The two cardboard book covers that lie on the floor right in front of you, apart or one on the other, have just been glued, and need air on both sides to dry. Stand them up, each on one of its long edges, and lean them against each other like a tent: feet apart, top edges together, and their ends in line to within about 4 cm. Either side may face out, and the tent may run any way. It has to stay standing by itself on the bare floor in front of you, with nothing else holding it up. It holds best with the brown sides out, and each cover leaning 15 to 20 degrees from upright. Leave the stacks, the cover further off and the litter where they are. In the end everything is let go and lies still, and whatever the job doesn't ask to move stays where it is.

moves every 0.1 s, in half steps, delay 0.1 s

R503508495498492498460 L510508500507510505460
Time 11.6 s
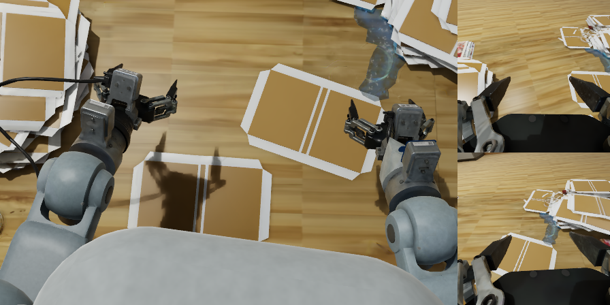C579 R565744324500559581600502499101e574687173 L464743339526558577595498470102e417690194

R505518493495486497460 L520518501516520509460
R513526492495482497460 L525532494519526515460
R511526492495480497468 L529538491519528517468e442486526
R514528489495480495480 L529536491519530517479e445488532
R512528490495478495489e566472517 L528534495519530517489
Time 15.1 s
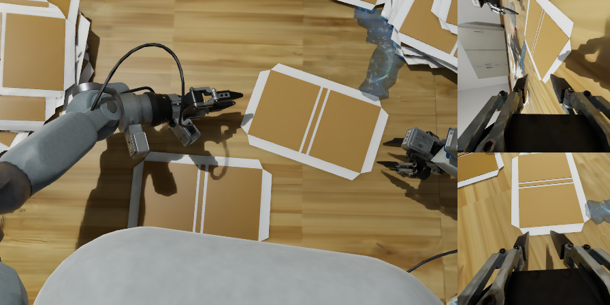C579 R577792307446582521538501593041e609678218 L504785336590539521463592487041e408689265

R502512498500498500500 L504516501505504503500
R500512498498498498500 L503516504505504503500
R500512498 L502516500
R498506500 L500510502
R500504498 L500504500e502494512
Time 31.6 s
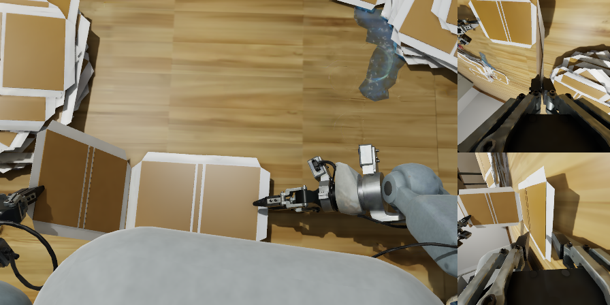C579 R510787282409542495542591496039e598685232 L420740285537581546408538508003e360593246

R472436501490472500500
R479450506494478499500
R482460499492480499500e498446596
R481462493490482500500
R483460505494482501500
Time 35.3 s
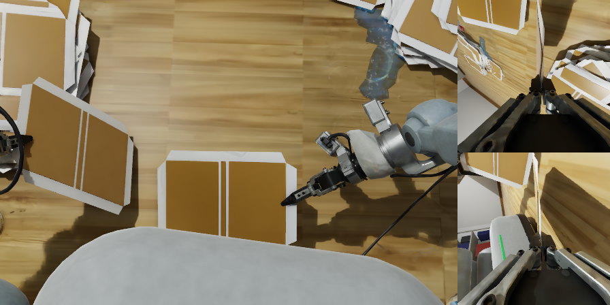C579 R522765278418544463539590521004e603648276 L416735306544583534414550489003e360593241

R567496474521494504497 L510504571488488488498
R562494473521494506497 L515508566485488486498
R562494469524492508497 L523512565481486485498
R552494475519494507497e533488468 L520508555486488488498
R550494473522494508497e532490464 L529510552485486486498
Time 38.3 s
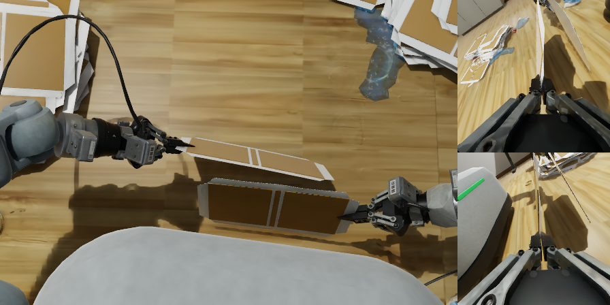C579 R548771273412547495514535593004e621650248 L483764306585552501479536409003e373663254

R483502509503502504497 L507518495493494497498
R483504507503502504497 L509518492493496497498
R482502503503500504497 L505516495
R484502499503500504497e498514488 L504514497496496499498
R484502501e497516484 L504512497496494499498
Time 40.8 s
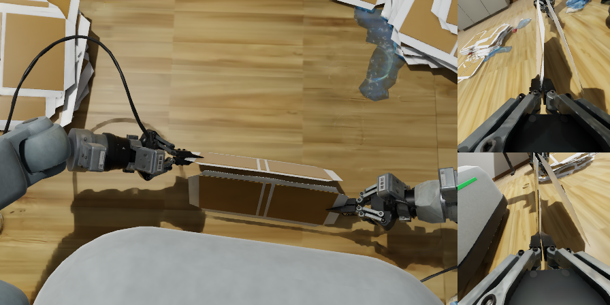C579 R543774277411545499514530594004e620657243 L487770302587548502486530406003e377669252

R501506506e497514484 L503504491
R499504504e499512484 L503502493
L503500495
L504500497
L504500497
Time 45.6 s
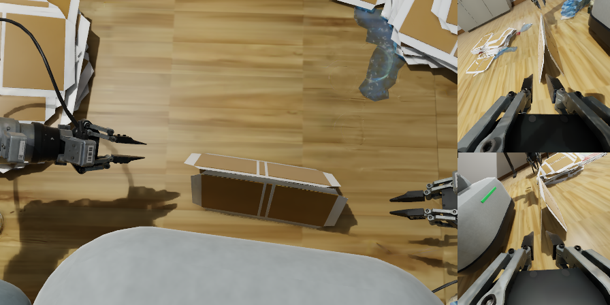C579 R570757276411545499515530594023e628647228 L461753303588548502485530406024e364649248

hold
hold
hold
hold
hold
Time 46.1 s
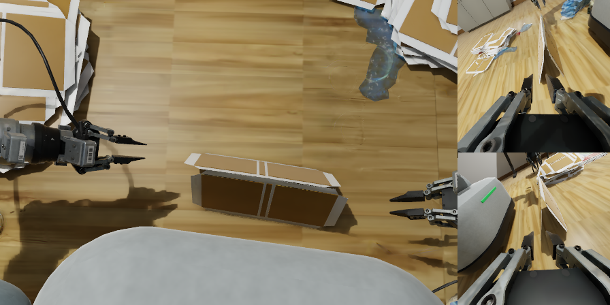C579 R570757276411545499515530594023e628647228 L461753302588548502485530406024e364649248

hold
hold
hold
hold
hold
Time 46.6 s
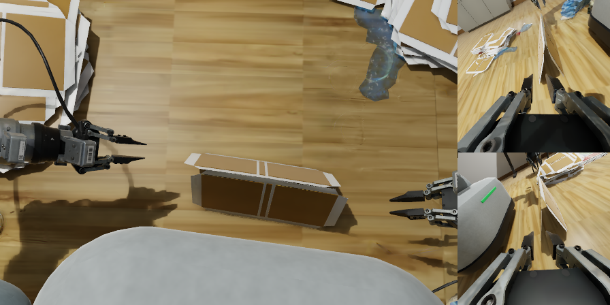C579 R570757276411545499514530594023e628647228 L461753302588548502485530406024e364649248

done
